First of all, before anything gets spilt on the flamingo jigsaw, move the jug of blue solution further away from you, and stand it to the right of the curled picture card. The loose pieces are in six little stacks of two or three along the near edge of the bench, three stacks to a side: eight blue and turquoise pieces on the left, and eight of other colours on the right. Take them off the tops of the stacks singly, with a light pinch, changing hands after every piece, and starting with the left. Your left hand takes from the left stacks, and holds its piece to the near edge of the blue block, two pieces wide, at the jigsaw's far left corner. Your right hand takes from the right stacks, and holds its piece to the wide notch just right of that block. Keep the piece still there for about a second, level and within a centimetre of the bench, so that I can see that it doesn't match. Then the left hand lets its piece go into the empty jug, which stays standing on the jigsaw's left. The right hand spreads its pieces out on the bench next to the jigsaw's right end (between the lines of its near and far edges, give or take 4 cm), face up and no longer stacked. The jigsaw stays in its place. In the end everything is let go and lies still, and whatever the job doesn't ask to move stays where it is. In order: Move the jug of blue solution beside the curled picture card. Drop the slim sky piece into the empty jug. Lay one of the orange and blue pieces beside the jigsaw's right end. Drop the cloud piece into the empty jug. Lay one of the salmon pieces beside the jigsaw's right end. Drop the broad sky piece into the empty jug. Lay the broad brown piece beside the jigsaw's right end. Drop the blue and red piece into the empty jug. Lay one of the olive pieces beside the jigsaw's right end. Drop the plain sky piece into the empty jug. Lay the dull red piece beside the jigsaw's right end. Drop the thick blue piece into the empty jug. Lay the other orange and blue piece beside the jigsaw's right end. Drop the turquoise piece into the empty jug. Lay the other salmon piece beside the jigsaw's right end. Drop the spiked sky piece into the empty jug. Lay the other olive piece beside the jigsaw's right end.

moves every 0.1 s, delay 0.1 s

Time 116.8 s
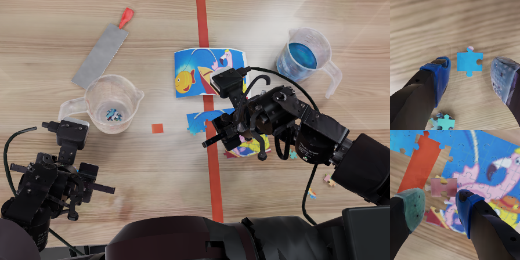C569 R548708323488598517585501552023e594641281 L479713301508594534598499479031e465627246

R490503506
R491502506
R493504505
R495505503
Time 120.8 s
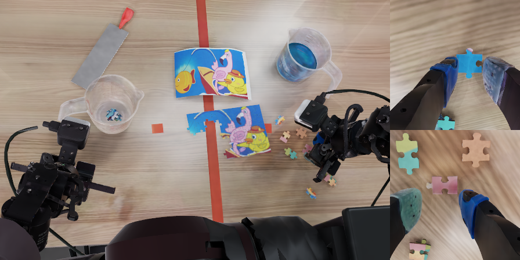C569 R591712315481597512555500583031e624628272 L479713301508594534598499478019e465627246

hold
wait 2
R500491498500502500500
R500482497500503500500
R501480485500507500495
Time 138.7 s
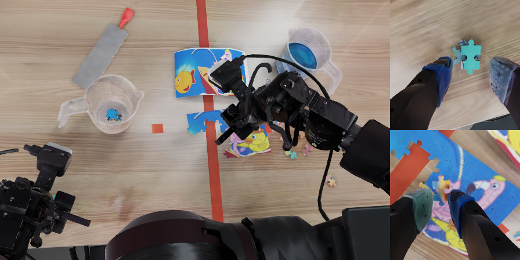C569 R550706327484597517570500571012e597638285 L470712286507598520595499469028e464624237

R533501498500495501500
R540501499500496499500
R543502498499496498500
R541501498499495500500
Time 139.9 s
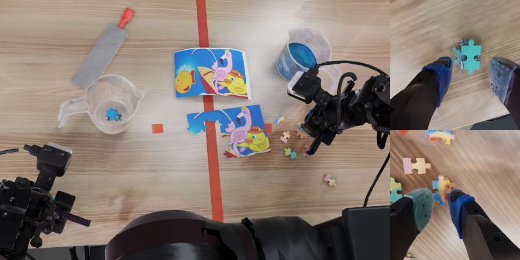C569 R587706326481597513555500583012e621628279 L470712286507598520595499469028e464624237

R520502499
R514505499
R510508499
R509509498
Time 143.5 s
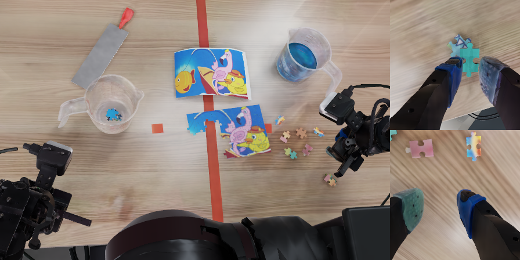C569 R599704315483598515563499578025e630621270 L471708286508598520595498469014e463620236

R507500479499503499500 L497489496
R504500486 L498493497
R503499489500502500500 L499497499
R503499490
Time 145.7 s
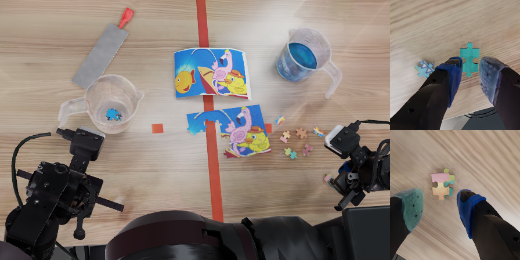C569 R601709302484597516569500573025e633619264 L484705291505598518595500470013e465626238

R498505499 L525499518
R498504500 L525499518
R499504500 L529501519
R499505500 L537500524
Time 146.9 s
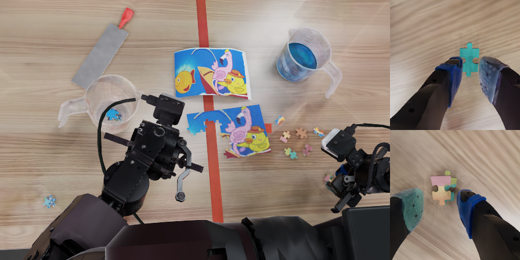C569 R601712301484598515569500573025e632621264 L515706308506598518595500470013e484643254

L526498518
L524498517
L524499516
L526498517501501500508
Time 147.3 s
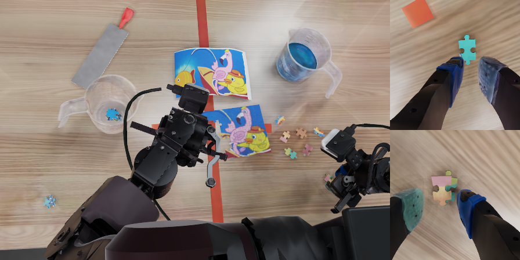C569 R601712301484598515568500573025e632621264 L524707313507598519595499470012e490646260

L519498513
L500500500500500500500
L500500500500500500508
hold
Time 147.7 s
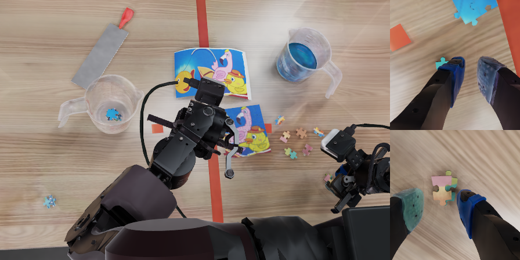C569 R601712301484598515568500573025e632621264 L530707316507598519595499469010e495646264

L502500502
L502499502
L501499502
L501499502
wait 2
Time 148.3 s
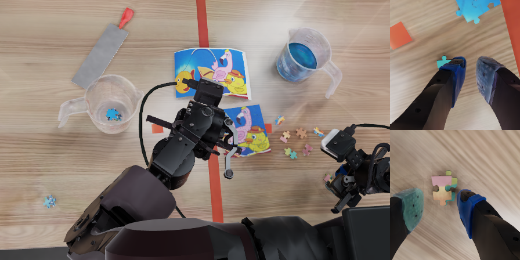C569 R601712301484598515568500573025e632621264 L530707316507598519595499469009e495646264

hold
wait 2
L494494497501497500519
L488488495501493500519
L488492494501494500510
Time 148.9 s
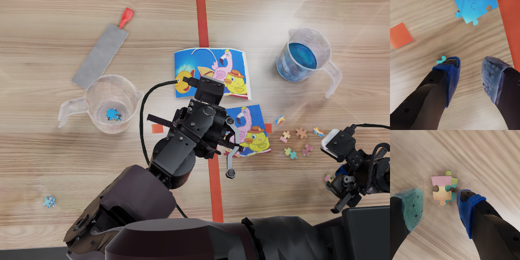C569 R601712301484598515568500573025e632621264 L530705317507598520596499472021e495646263

L489500493500497501500
L491502493
L491501494500498500500
L491501494
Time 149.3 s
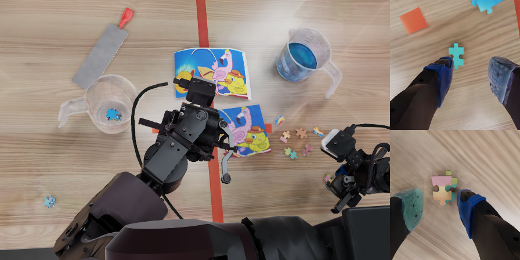C569 R601712301484598515568500573025e632621264 L527703315506598521597499476027e492646261

L494501495
L497501496
L498501497
L498501498
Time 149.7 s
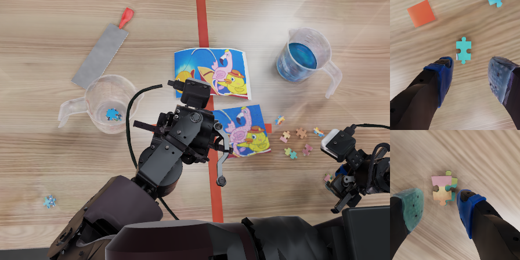C569 R601712301484598515568500573025e632621264 L525703314505598521597500476027e491646260

L498501498
L499501498
L499501498
hold
hold
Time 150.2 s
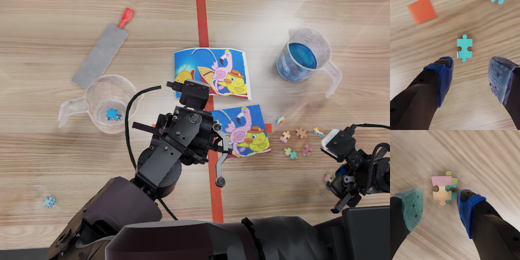C569 R601712301484598515568500573025e632621264 L524704314505598520597500477027e491646259

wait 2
L500506500503499499500
L499511499507500499500
L498514496507501499500
L497515494506501499500
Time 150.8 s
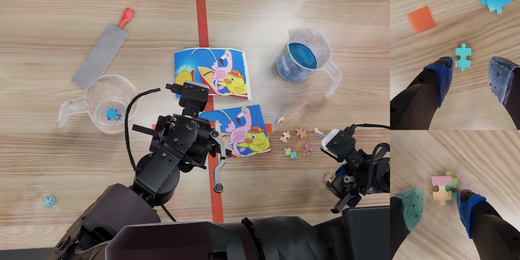C569 R601712301484598515568500573025e632621264 L525705315508596528597499477027e491646257

L497512496505500499500
L498510497
L499509498
L500508499
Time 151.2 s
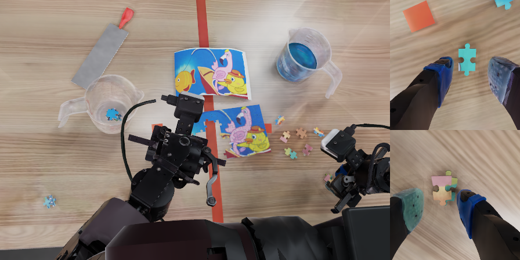C569 R601712301484598515568500573025e632621264 L524710314509594534597499477027e490646253

L500508499
L501507499
L502504500
L502502500
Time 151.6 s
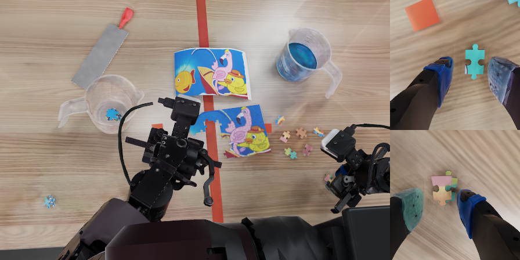C569 R601712301484598515568500573025e632621264 L523712314508594534597500477027e491646253

L502500500
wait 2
L501501500500501500495
L501500500500501500495
L500500501500500500495
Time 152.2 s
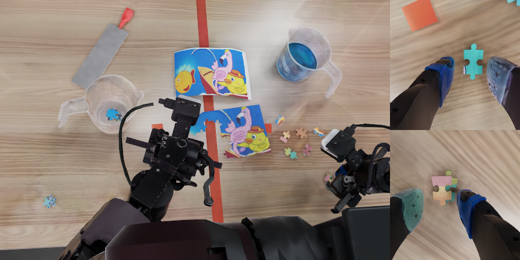C569 R601712301484598515568500573025e632621264 L523713314508594533597500477024e491647253

L500500501500500500495
L501500501500500500495
L500500500500500500495
L500500500500500500495
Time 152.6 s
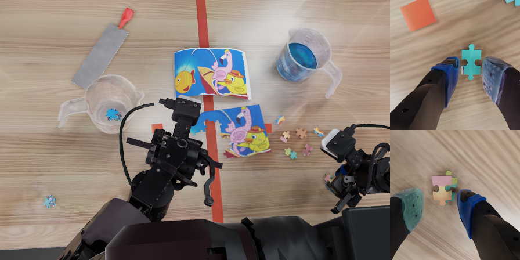C569 R601712301484598515568500573025e632621264 L523713313508594533597500477018e491647253

L499500500500500501495
hold
hold
hold
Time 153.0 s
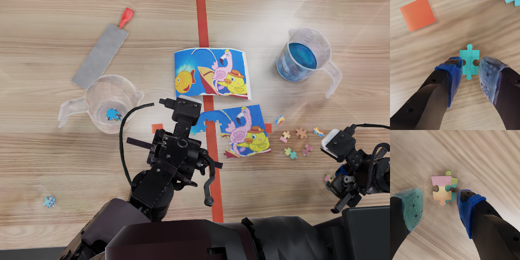C569 R601712301484598515568500573025e632621264 L523713313508594533597500477014e491647253

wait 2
L500494498
L499488496
L499480494500500499495
L496477489500500500508
L498485492
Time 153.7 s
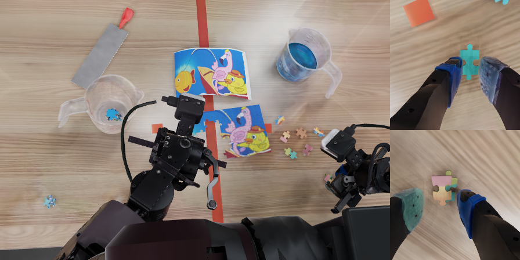C569 R601712301484598515568500573025e632621264 L524708313509594534597499477014e490646252

L498496497
L498501498
L498501498
L498501498
L498501499
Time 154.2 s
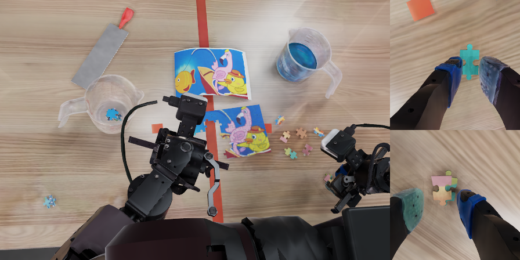C569 R601712301484598515568500573025e632621264 L524704311509593534597499476014e488645251

hold
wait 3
L508501506
L516502512
L524501519
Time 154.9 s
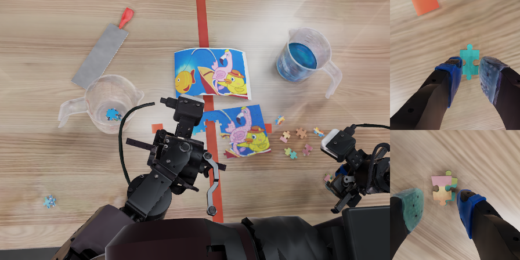C569 R601712301484598515568500573025e632621264 L524706311507594533597500477014e489646252

L526499522
L521499519
L517501515
L513504512
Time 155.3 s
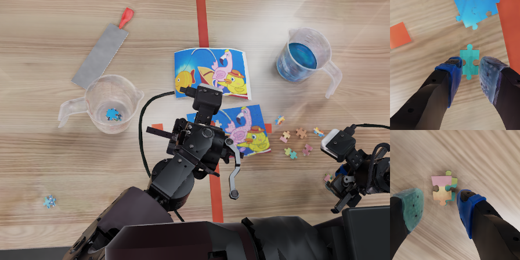C569 R601712301484598515568500573025e632621264 L532707317508594533597500477014e495647257

L511504510
L510502510
L508501508
L506502507
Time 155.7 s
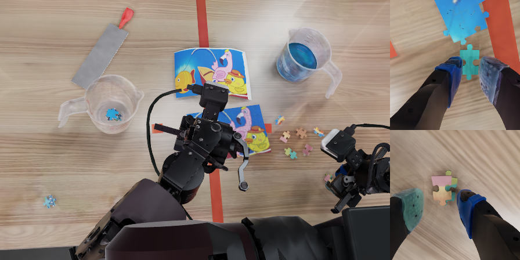C569 R601712301484598515568500573025e632621264 L535709319508594532597500478014e499648260

L505504506
L505504505
L505503504
L504500504
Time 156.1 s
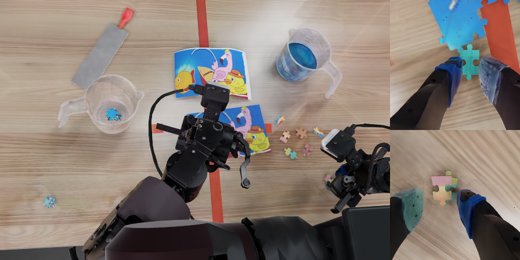C569 R601712301484598515568500573025e632621264 L535711320507594532597500478014e500648261

L503498504
L503497504
L503498504
L503498504
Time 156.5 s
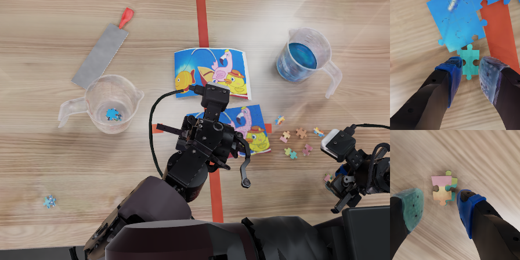C569 R601712301484598515568500573025e632621264 L536712320507594533597500478014e501648261

L503498503
L502499501
hold
hold
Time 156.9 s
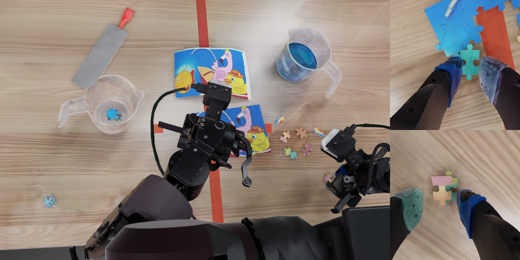C569 R601712301484598515568500573025e632621264 L536712321508594533597500477014e501648262

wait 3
L496489501
L492478502
L484472504
L475472505
L476477506
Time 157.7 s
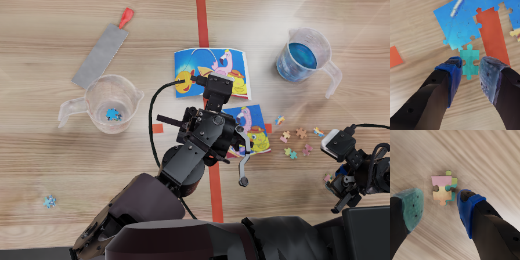C569 R601712301484598515568500573025e632621264 L534703321509594533597499476014e497647261

L476477507
L474475505
L471472507
L468476508
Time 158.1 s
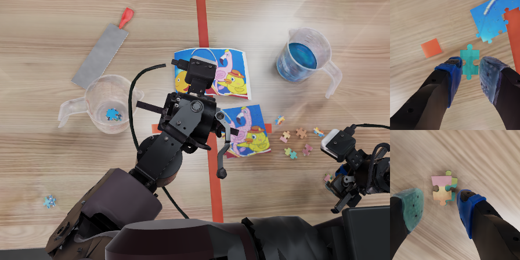C569 R601712301484598515568500573025e632621264 L525694323509594533597499476014e489645262

L466479508
L464481507
R500500500500500500495 L463487507
R500500500500500500495 L461494508
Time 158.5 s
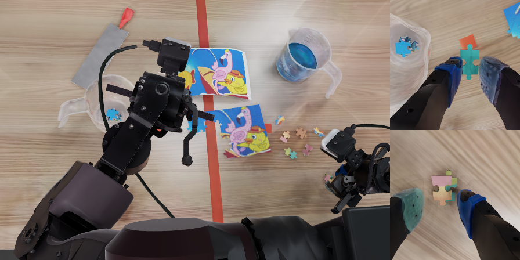C569 R601712301484598515568500573024e632621264 L513686326510594533597499476014e482641261

R500500500500500500495 L461498507
R500500500500500500495 L462507506
R500500500500500500495 L465515506
R500500500500500500495 L478521502
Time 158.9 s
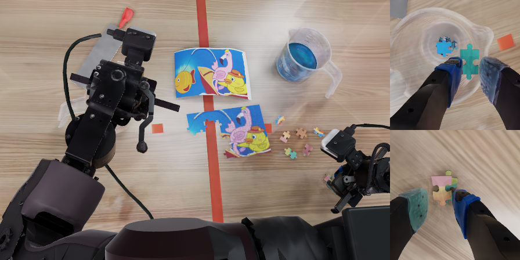C569 R601712301484598515568500573017e632621264 L500687329510594534597499475014e477638261

R500500500500500500495 L490522499
R500500500500500500495 L497513498499499500514
L500506497499500500509
L500502498
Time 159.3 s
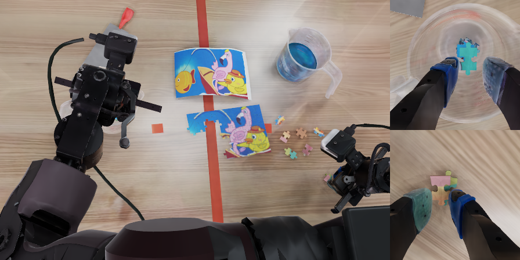C569 R601712301484598515568500573013e632621264 L495693330508594534597500477022e477638260

L500502498
L500502498
L500502498
L500502498
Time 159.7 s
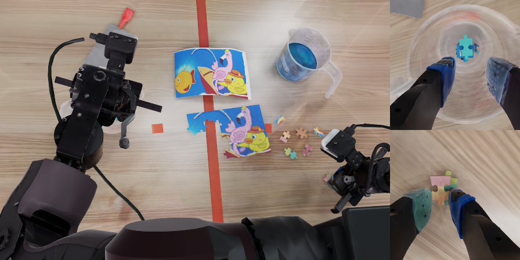C569 R601712301484598515568500573013e632621264 L495693330508594534597500477023e476638260

L498488496
L497475494
L489476486500507501500
L481486475499514502500
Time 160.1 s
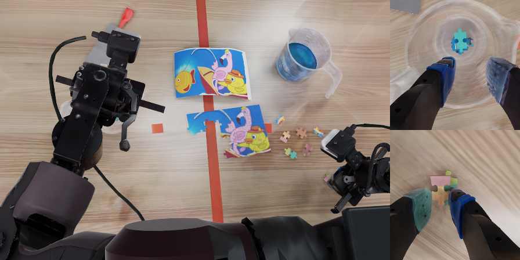C569 R601712301484598515568500573013e632621264 L496688328510594534596499474023e475637259

L484496479497509502500
R501494499 L483501478497509503500
R502488498 L484501474498515502500
R503490499 L483502478498509502500
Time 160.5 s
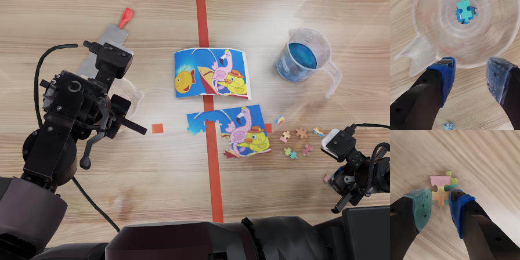C569 R601711301483597515568500573013e632620264 L490686319514595529590500457023e468631253

R505485498 L483505478498509502510
R505478496 L483508474498515502510
R505483498 L485508478497510503506
R505493499 L484511480498509503500
